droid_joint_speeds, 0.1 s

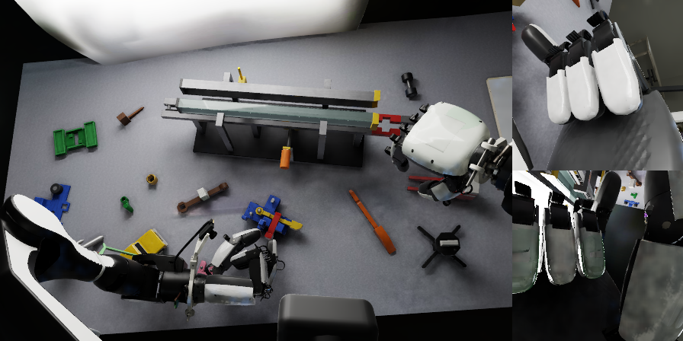R joints -26 -29 41 -63 17 0, 343 -138 168, -45 54 -71, -73 -69 -5, 29, tips 48 100 69, 50 47 74, 23 76 8, 36 74 -7, 49 74 -22. L joints 80 -73 61 -134 72 -30, 246 102 41, 62 -40 -68, -45 -89 12, 17, tips 27 -101 62, 26 -57 65, 13 -81 3, 28 -79 -10, 44 -78 -23. Camera 142 22 852, 28 12 -95, 7 -99 -11

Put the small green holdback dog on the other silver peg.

[0.00, 0.00, 0.00, 0.00, 0.00, 0.00, 0.63, 0.000, 0.000, 0.000, 0.000, 0.000, 0.000, 0.000, 0.000, 0.000, 0.000, 0.000, 0.000, 0.000, 0.000, 0.000, 0.37, 0.33, -0.42, -0.02, 0.18, 0.35, 0.76, 0.000, 0.000, 0.000, 0.000, 0.000, 0.000, 0.000, 0.000, 0.000, 0.000, 0.000, 0.000, 0.000, 0.000, 0.000]
